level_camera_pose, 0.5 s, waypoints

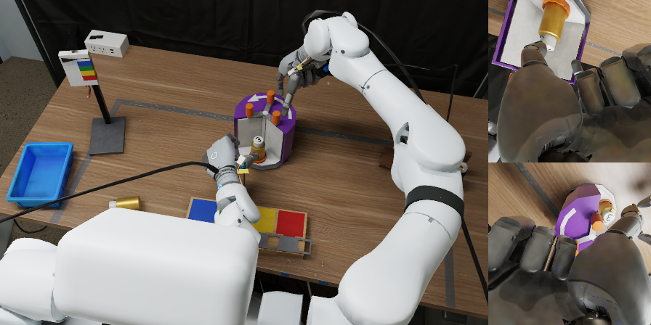R 115 866 810, -6 95 -32, -1 -32 -95, 93, tips -35 -103 244, -33 -216 245, -3 -139 141, 17 -141 135, 35 -148 125. L 2 978 744, 40 76 51, -77 -2 64, 45, tips -64 138 225, -62 193 226, -30 149 127, -9 151 124, 10 157 116. Camera 1093, 0 81 58, 100 0 0
R529716453494595468499468405093t500500500i500500500m500500500r500500500l500500500 L500745436540576551423498564045t500500500i500500500m500500500r500500500l500500500

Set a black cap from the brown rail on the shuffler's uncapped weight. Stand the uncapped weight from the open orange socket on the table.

R570715439477597501451489414095 L500745436540576551423497564048
